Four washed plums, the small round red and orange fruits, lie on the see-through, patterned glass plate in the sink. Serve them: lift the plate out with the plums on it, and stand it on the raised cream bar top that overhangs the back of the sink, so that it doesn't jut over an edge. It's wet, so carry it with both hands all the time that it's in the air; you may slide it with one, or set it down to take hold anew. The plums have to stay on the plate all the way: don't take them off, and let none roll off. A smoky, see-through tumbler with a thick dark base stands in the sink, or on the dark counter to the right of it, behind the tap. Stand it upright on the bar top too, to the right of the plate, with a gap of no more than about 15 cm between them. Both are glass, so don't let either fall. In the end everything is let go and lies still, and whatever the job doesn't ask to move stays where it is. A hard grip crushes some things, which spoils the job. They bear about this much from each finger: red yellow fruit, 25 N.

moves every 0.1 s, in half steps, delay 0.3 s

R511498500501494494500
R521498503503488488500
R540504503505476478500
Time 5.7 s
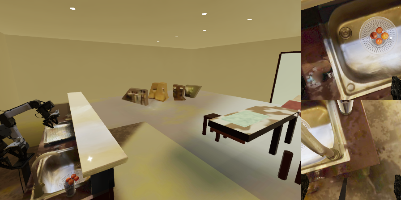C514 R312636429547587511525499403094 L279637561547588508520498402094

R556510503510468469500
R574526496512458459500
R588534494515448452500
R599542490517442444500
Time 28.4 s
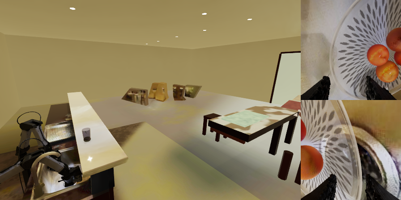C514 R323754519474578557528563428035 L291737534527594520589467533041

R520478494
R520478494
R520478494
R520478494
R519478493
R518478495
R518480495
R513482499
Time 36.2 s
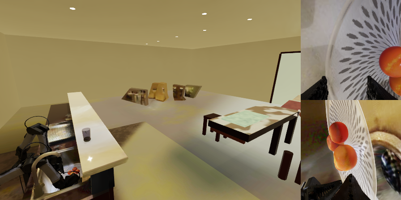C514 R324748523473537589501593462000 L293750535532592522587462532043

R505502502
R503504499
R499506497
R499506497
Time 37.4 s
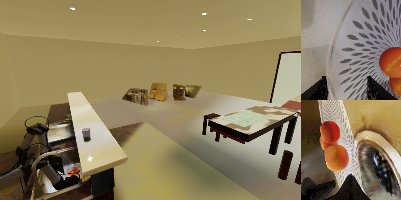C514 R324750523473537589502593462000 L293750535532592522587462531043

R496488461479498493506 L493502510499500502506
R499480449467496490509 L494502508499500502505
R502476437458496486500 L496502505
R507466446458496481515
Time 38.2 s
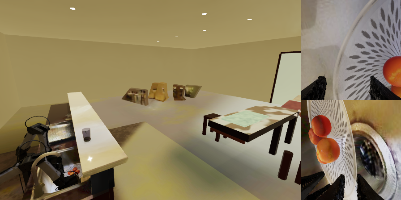C514 R325749516474554580514584447019 L291750537530593523587463532049

R507464510
R507474514
R506486516506500496500
R506496516508500497500
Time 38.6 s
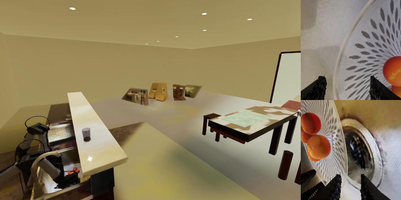C514 R325749513475562575517579441024 L291750537530593523588464532049

R504508515507500499500
R502510516506500501500
R500508515508500501500
R500498515508500501500
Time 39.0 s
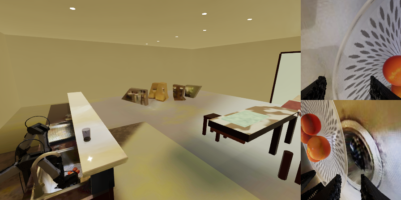C514 R325749513476562575517579441024 L291750537531593522588463532049

R503488517508500501500
R503486517508500501500
R502486516508500501500
R500488515505500502500
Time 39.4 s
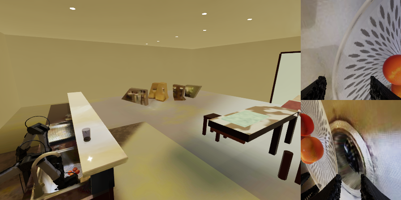C514 R325753513476562575518579441024 L291750537531593522588463532049

R499488513505500502500
R500490509
R499492508
R498496505
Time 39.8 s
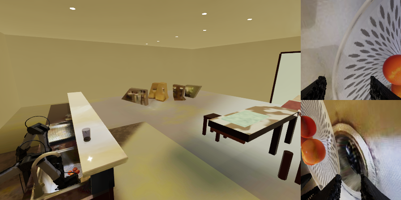C514 R326752514477561576517579442024 L291750537531593522588463532049

R498498504
hold
hold
hold
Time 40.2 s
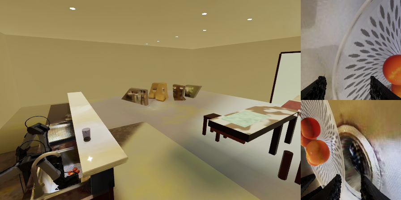C514 R326751514477559577516581443024 L291750537531593522588463532049

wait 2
R500500504506500501500
R501498512512500503500
R498502519518500504500
R491506525524500506500
R487508529521500507500
R485506533519500506500
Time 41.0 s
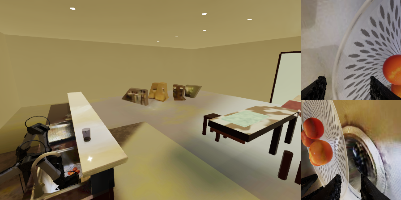C514 R326750516476557579516582446024 L291750537531593522587463532049

R486504535515500505500
R491504535514500504500
R495504531510500502500
R497506525508502501500
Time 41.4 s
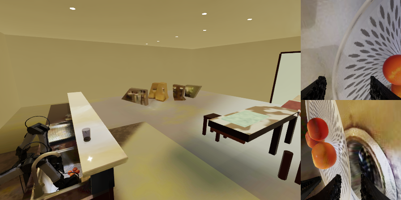C514 R324752520474549584513587453024 L291750537531593522587463532049

R501504513 L501500503
R503504503 L502498501
R502504496500502500500
R501506494 L502498501501500498500
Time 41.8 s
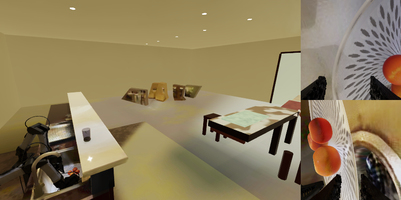C514 R322753525473544586512590457024 L291750537531593522587463532049

R501502494502500501476 L504496502
R501500494507500503476 L504496502
R498496495510502507493 L504496502499500497496
R500502491507504508495 L504496502
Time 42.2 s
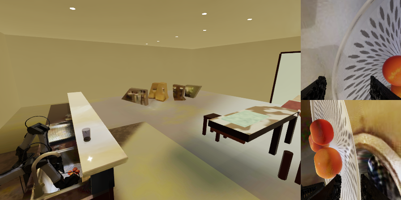C514 R322753525474544586512590458016 L291750537531593522587463532049

R498498490505506513500 L504496502
R496494489503508517500 L504496500501502498500
R494494489500510520496 L503496499
R496494489497510521496
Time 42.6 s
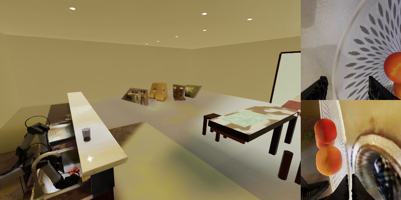C514 R322751526472538588512592464005 L292750538531592522587463532046

R498496490497508516496
R499498488496504509496 L498500499
R500500489498504505496
R500500489498504505496
